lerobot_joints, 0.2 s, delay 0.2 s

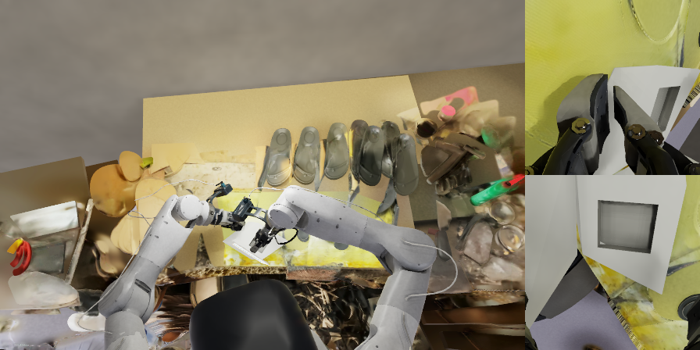R joints -4 -55 -4 -96 6 8 71, 417 -42 96, 4 33 -94, 80 -57 -17, 126. L joints 41 -73 -35 -56 -6 -1 -65, 499 19 15, 0 -73 -69, -23 -67 71, 2. Camera 22 -23 1226, 48 -3 -88, -10 -100 -2
{"right_j1.pos": -3.9, "right_j2.pos": -55.0, "right_j3.pos": -3.7, "right_j4.pos": -96.1, "right_j5.pos": 5.9, "right_j6.pos": 7.6, "right_j7.pos": 70.9, "right_grip.pos": 100, "left_j1.pos": 40.8, "left_j2.pos": -72.6, "left_j3.pos": -35.1, "left_j4.pos": -56.1, "left_j5.pos": -5.9, "left_j6.pos": -1.0, "left_j7.pos": -65.3, "left_grip.pos": 2}

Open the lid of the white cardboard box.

{"right_j1.pos": -3.8, "right_j2.pos": -55.4, "right_j3.pos": -3.9, "right_j4.pos": -96.4, "right_j5.pos": 5.7, "right_j6.pos": 7.9, "right_j7.pos": 70.9, "right_grip.pos": 100, "left_j1.pos": 41.1, "left_j2.pos": -72.7, "left_j3.pos": -34.6, "left_j4.pos": -55.4, "left_j5.pos": -5.8, "left_j6.pos": -1.4, "left_j7.pos": -65.3, "left_grip.pos": 3}
